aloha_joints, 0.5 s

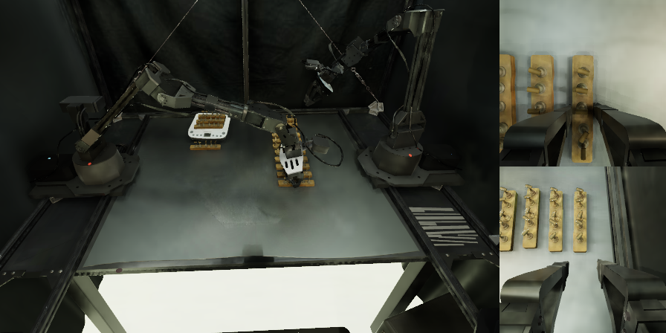R joints -77 12 22 48 54 -103, 363 -251 89, 2 64 -77, 100 -3 0, 27. L joints -6 48 -32 2 56 -3, -48 -141 11, -1 -31 -95, -100 2 0, 22. Camera -696 24 588, 79 -3 -62, -4 -100 -1
[-0.108, 0.845, -0.551, 0.029, 0.976, -0.055, 0.41, -1.343, 0.215, 0.392, 0.838, 0.950, -1.800, 0.50]

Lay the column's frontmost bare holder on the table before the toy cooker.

[-0.107, 0.805, -0.602, 0.030, 1.071, -0.051, 0.00, -1.343, 0.215, 0.392, 0.838, 0.950, -1.800, 0.49]
